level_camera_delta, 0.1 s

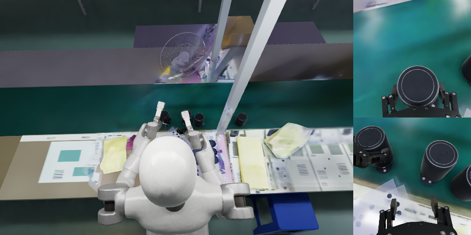R 34 1149 586, -23 72 66, 94 0 33, 61. L -101 1171 688, 20 64 74, 97 -1 -25, 70. Camera 1235, -1 86 50, 100 1 0

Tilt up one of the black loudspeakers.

R498500501500500500499 L500500500500500500485
